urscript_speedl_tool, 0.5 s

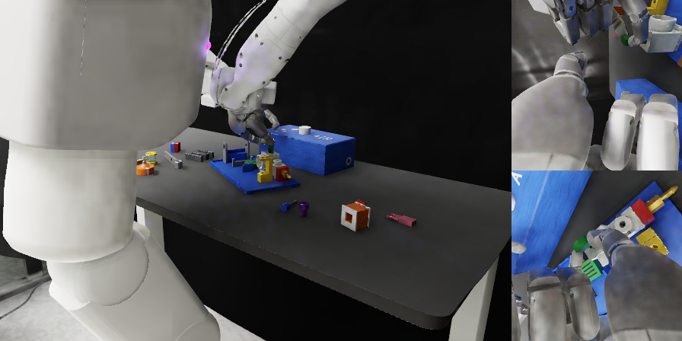R 36 254 1056, 74 60 31, 42 -6 -90, 17, tips -39 -87 193, -37 -111 193, -19 -80 97, 0 -82 92, 20 -87 81. L 16 209 1138, 26 24 -94, 59 73 35, 69, tips -52 62 200, -51 143 200, -17 78 100, 1 80 93, 21 82 84. Camera 347, 0 30 95, 100 0 0

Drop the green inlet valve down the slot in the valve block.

speedl(in_tool([-0.013, -0.001, 0.009, -0.01, -0.01, 0.00]), a=5) # right
rq_move(255) # right
set_thumb([0.000, 0.000, 0.000]) # right
set_index([0.000, 0.000, 0.000]) # right
set_middle([0.000, 0.000, 0.000]) # right
set_ring([0.000, 0.000, 0.000]) # right
set_little([0.000, 0.000, 0.000]) # right
speedl(in_tool([0.000, 0.000, 0.000, 0.00, 0.00, 0.00]), a=5) # left
rq_move(66) # left
set_thumb([0.000, 0.000, 0.000]) # left
set_index([0.000, 0.000, 0.000]) # left
set_middle([0.000, 0.000, 0.000]) # left
set_ring([0.000, 0.000, 0.000]) # left
set_little([0.000, 0.000, 0.000]) # left
